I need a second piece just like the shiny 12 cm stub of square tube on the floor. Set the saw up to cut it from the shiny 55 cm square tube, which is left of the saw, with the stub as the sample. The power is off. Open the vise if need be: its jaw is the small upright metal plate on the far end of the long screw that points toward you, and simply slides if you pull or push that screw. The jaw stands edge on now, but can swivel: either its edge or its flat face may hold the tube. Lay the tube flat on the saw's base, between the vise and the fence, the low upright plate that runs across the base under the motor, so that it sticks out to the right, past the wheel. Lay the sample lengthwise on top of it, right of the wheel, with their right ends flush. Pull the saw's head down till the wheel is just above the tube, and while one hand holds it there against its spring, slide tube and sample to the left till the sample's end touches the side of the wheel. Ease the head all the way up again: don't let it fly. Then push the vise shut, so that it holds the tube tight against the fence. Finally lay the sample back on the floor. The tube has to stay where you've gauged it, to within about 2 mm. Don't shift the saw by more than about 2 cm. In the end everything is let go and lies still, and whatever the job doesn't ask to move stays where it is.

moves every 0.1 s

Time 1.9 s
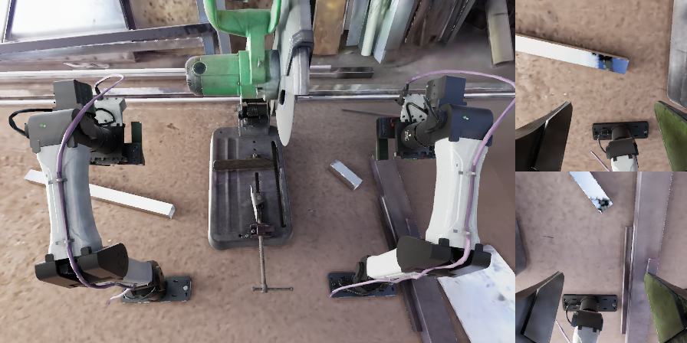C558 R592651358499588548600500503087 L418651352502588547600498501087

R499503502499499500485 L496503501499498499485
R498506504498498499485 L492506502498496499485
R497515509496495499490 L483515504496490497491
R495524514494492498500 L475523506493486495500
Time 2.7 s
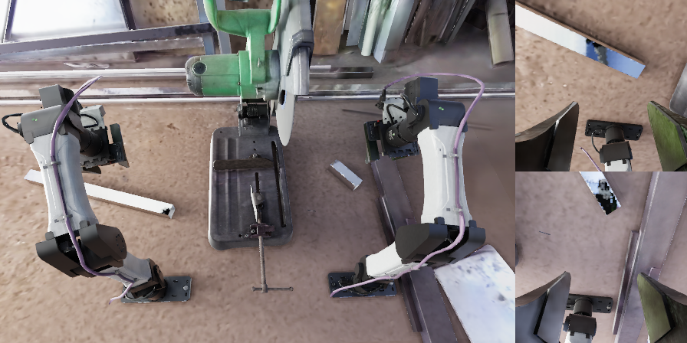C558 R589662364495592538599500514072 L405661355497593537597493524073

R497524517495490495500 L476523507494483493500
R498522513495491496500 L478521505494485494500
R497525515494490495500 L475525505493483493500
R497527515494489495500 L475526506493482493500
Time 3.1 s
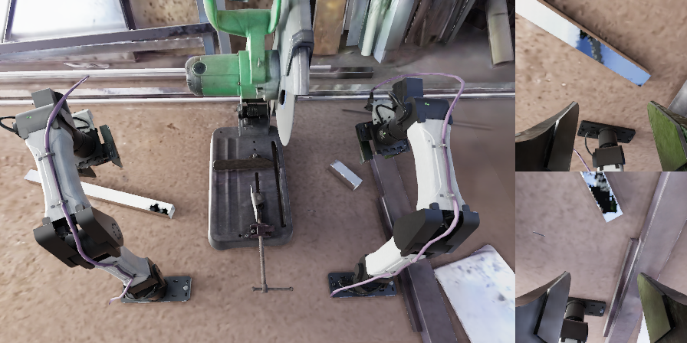C558 R587668368494594533597498523072 L397668357497595531591490540073

R496522513495490496500 L479522504494484494500
R496525513494490496500 L476524505493483493500
R496526514493489495500 L474524505492482493500
R497523511494491495500 L477519504493484495500
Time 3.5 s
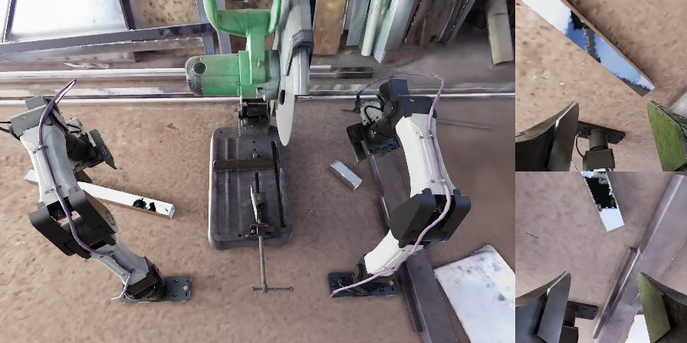C558 R585676373493596527595498531072 L388677358499597522583488555073

R496526512493490495500 L474519506493483495500
R497526513493489495500 L473518506494482495500
R497522511494491496500 L476513505495484496500
R496524512493490496500 L474518502492482495500
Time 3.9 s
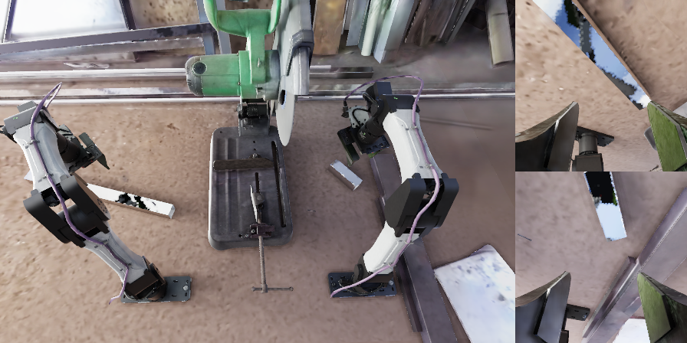C558 R584684377494598519592498539072 L380684361501598517573487568073

R496523514493489495500 L473520503491481495500
R497518513495490496500 L477516502492484496500
R497519514495489495500 L477521497490482494500
R497520514495489495500 L478522495489480493500
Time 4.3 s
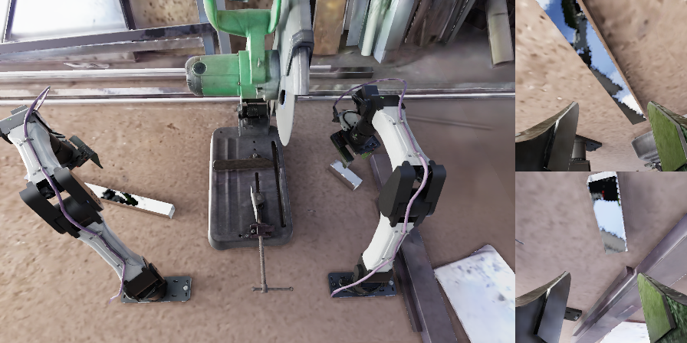C558 R582692380495599512588499547072 L371690364502599514561488579073

R498515513496490496500 L482517495490483494500
R497519513495489496500 L482522494489482493500
R498519512494489496500 L485522492488482492500
R497518511495490496500 L485520493489483493500
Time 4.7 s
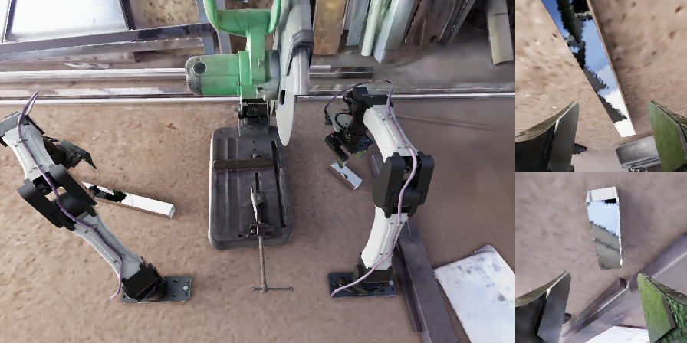C558 R581699385496600507584499555072 L362698366504599510547489588073

R497516509495491496500 L488519491489484493500
R498513506495492496500 L492516489490486494500
R499509506496493496500 L494512490492488495500
R500508504496494497500 L496510489492490495500
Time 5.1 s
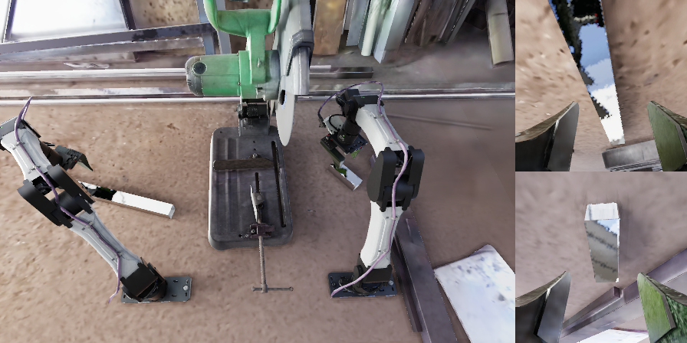C558 R580704387497600504580500560072 L357703367506600507536491593073

R500507502496494497500 L497508489492491495500
R500505501496495497500 L499508489492492495500
R500504501496495497500 L501508488493493495500
R499504500496495497500 L501508488493493496500
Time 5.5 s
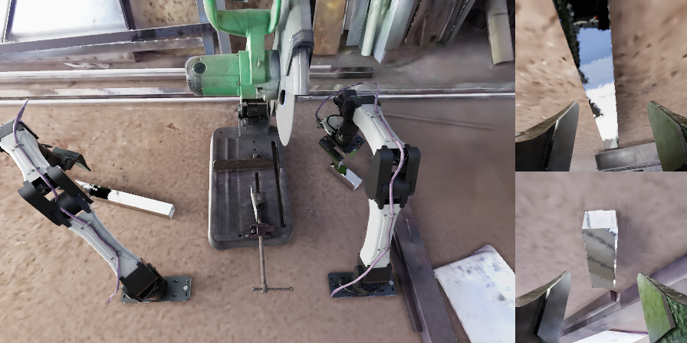C558 R579706389498600503578500562072 L355705368506600507530492595073

R499505499496495497500 L500508489493493496500
R500505498496496497500 L500509489493494496500
R500503498496497497500 L501508490493495496500
R501501498496497498500 L502505489494496496500
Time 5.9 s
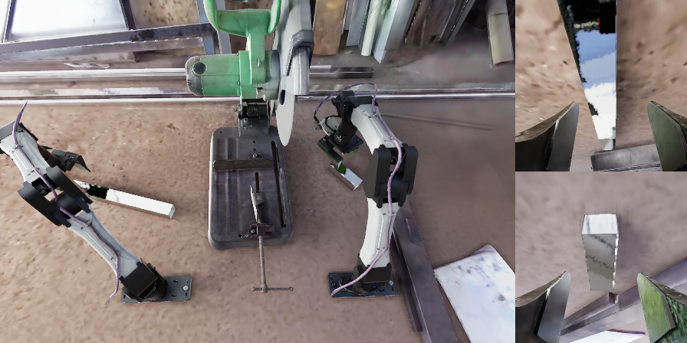C558 R579707389499600502577500563072 L354707368507600506527492596073

R501500498497497498500 L503502489494497497500
R500500496497497498500 L504501488494498497500
R500500495496498498500 L504501488494498497500
R500500495496498498500 L504501489494498496500
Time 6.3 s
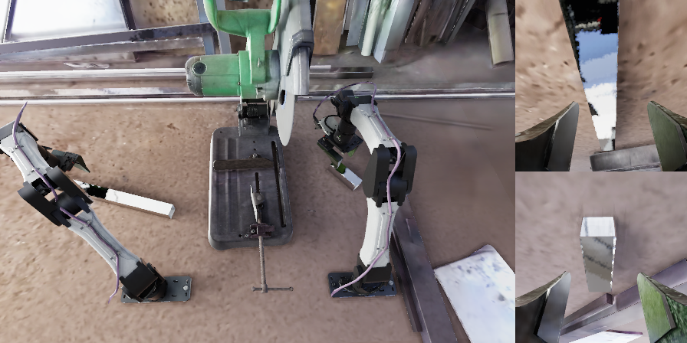C558 R579708390499600502576499564072 L354707367507600505526493596073

R501500494496499499500 L504501489495498496500
R501500492496499499500 L504502491496499497500
R501499494 L505501493496499497500
R501499496 L504501496498500498500
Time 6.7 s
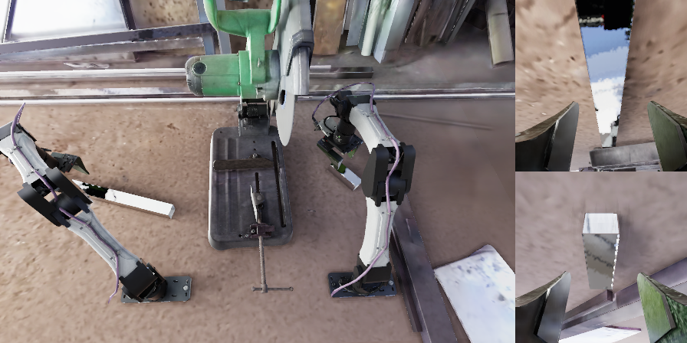C558 R579707389500600499576500565072 L354707365509600502524496597073

L504502498
hold
hold
hold
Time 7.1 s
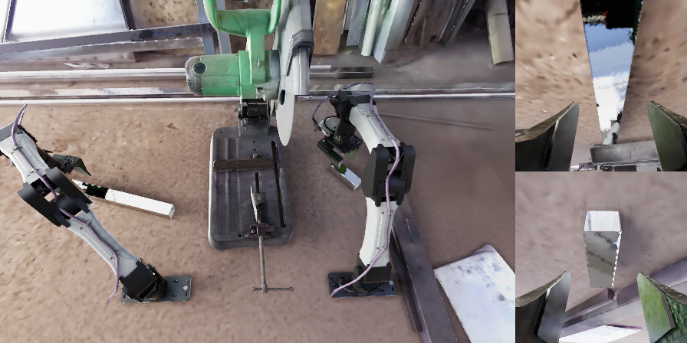C558 R579707388501600498576501565072 L355708364511599500524497597073

L499499502
L499498503
L498498503
L498497503
L498498503
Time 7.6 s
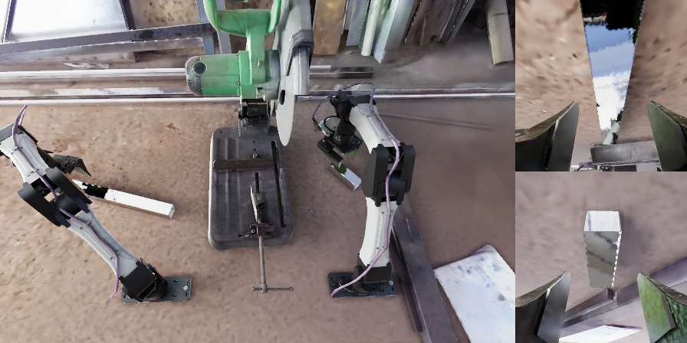C558 R579707388501600498576501565072 L355708364511599500524497597073

L499498503
L499497502
L500497501
L500497501
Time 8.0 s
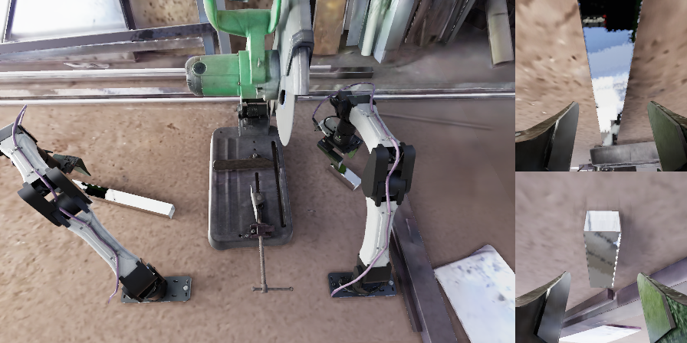C558 R579707388501600498576501565072 L355708365510599501524497597073

L500497501
R500504500 L500501500500500500500
R500507500 L500504500
R501517498 L500514500498500498500
R501526497 L500522499496500497500
R502533496 L499528500496500497500
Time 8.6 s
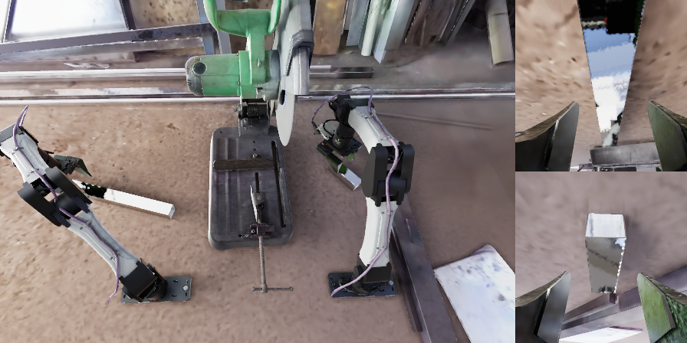C558 R580712387501600496576502565072 L355710365511599500524497597073

R501532499 L499537499495500496500
R501527503504500500500 L500540499495500496500
R501523505505500500500 L501539498496500496500
R501517506505500500500 L501532498497500497500
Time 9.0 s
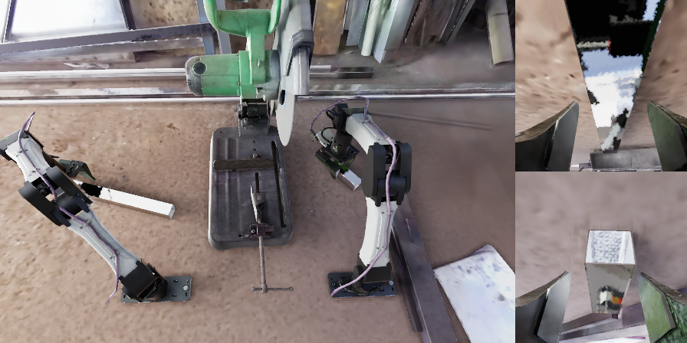C558 R580719386501600496576502565072 L355717364513599498524499597073

R501514505504500500500 L500526499498500498500
R501510504503500500500 L499520500
R501508502 L500516499
R501507500 L501515499497500498500
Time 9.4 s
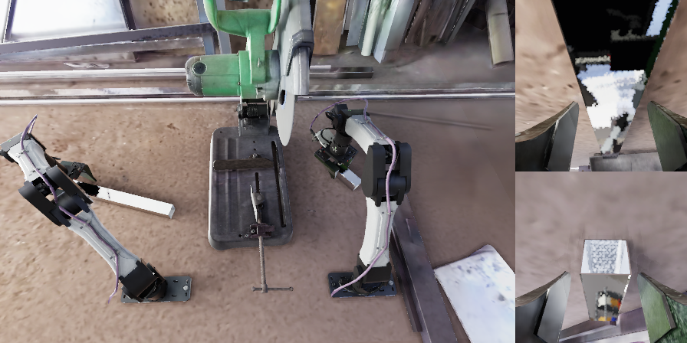C558 R579721387500600498576501565072 L355719365512599499524498597073

R502507499 L502514498497500497500
R502507498 L502514497497500497500
R502507498 L502514497497500497500
R501505499500500500460 L502512498497500498460
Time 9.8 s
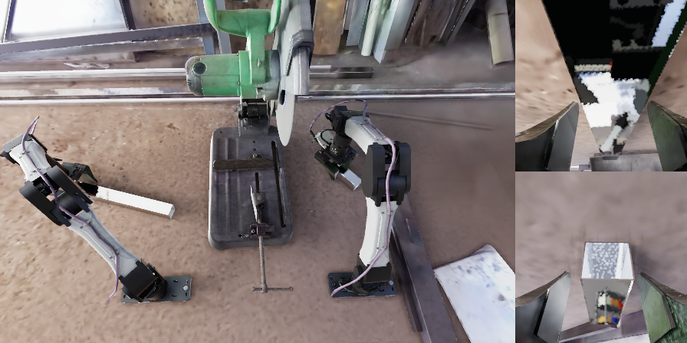C558 R580722386501600498575501566065 L355721365514599498524499597065

R501502501501500500460 L501508498498500499460
R501500501501500500460 L500502499499500500460
R501500500501500500461 L499500500500500500462
R500500500501500500462 L500499500500500500463
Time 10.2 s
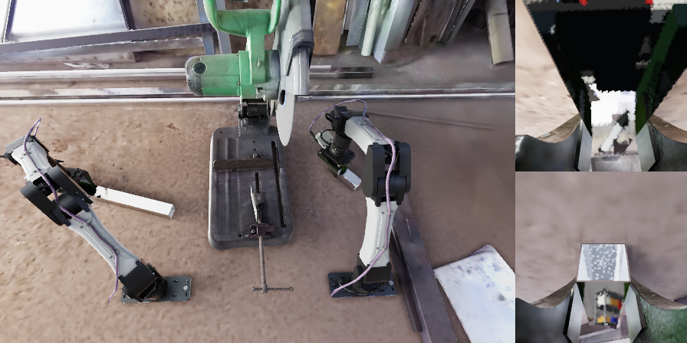C558 R580722387501600498575500566039 L355723364515599497524500597039

R500500500501500500462 L500499500500500500462
R500496500 L499496500
R500492500 L500492500
R500484500500501500490 L499481499501498500490
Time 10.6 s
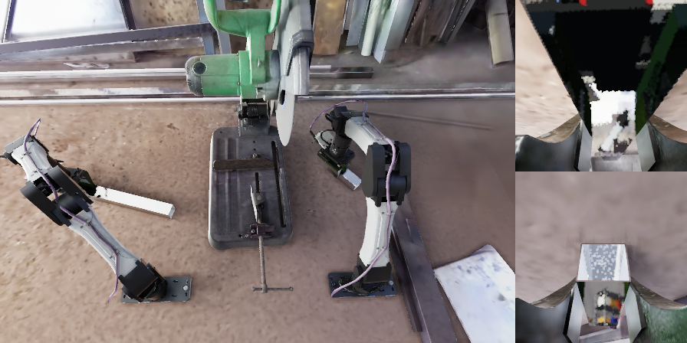C558 R580722387501600499575500566039 L355723364515599496524500597039

R500475500500503500490 L499470499501497501490
R500470500500508500490 L500455498504493502490
R500465500500513500490 L501441497506489503490
R499468498500514500490 L504442495505489502490
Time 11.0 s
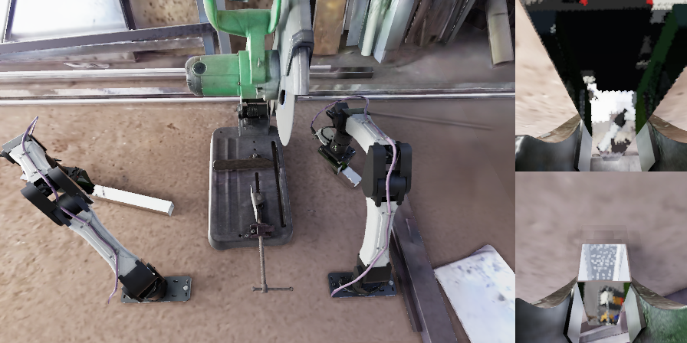C558 R579719388501600501578499563039 L353722365513599497521500598039

R499471495499518500490 L506428494508486503490
R500477493498515500490 L508429495508489503490
R501475494498519500490 L511417495511488503490
R501477495498515500490 L514427494509491501490
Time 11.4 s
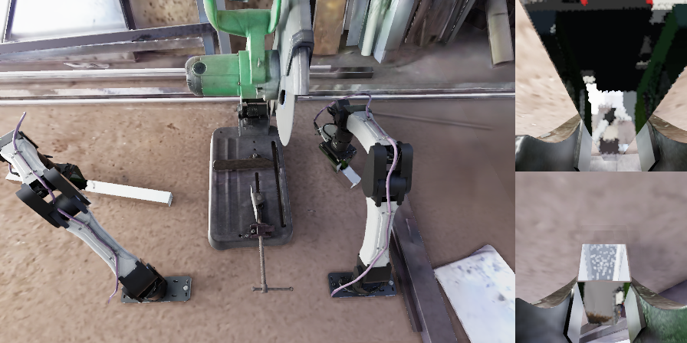C558 R579716388501600500585499553039 L351713365508600502512497599039

R501478495498514500490 L517436492508492499490
R501479494498517501490 L524435492508490497490
R501477493498522501490 L531429492510487497490
R501479494498519500490 L529432493510489497490
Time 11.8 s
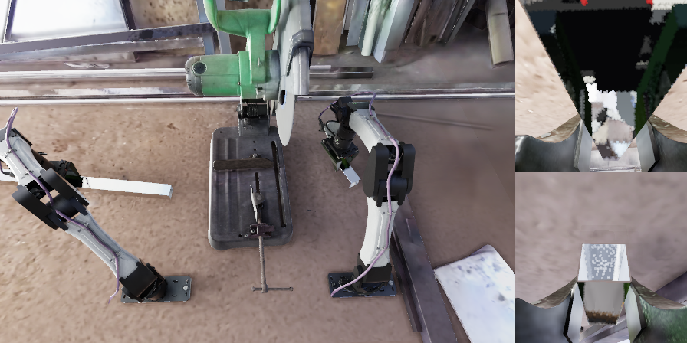C558 R579714388501600500590499544039 L352708364506600503505496600039

R501480495498515500490 L526436495510491497490
R500480495498517501490 L535442498509493496490
R500478494498522501490 L547448498507492493490
R500479494498521501490 L548450498506493493490
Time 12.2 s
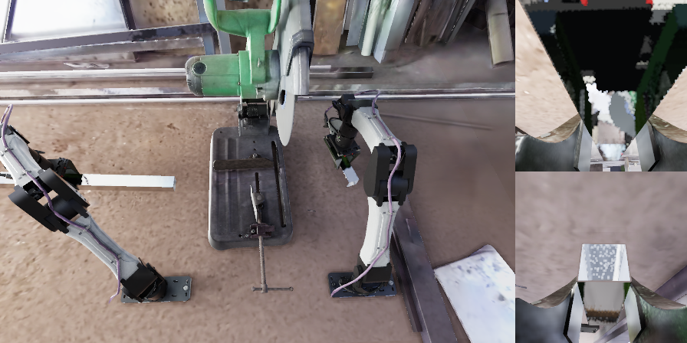C558 R579711388501600501596499529039 L357700362507600504497496600039

R500479494497521501490 L555451502506495493490
R499478494497521501490 L560454504506496493490
R498478494497522501490 L564459502504497491490
R498480493497523501490 L564461503504497491490
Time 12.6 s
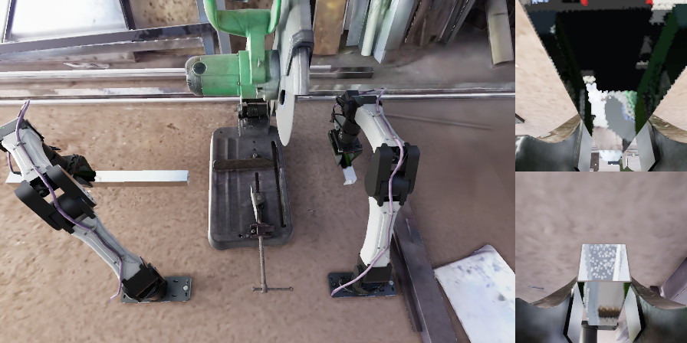C558 R579708389501600502599499513039 L370698363511599500496500600039

R499482491496523501490 L563463503503496492490
R499482492496523501490 L563464500503495492490
R498480493497523501490 L563463500504495493490
R498480493497524501490 L563463500505495493490
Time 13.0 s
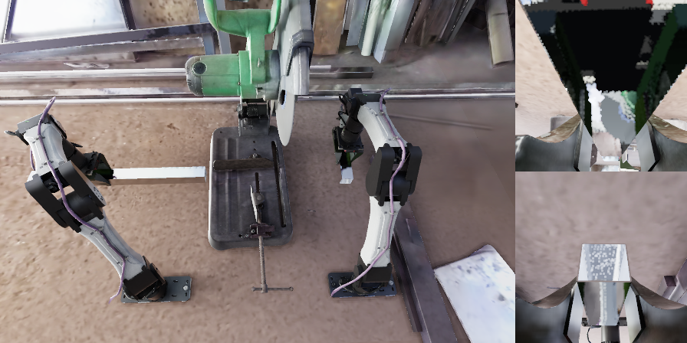C558 R579706389501600501600499494039 L385697364515599495496506600039

R497481492497523501490 L561464501506495494490
R497480491497523501490 L561465502507495494490
R497479492497524501490 L561467502508495495490
R497477493498523501490 L560468502508495495490
